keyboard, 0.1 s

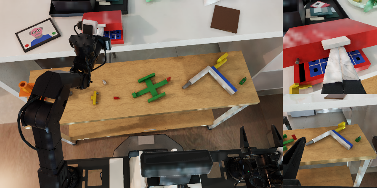R 382 639 137, -5 1 100, 100 5 5, 101. L -155 610 521, 17 17 97, 99 0 -17, 0. Camera 705, 0 93 38, 100 0 0

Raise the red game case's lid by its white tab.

L> a1 r10 w10 i1
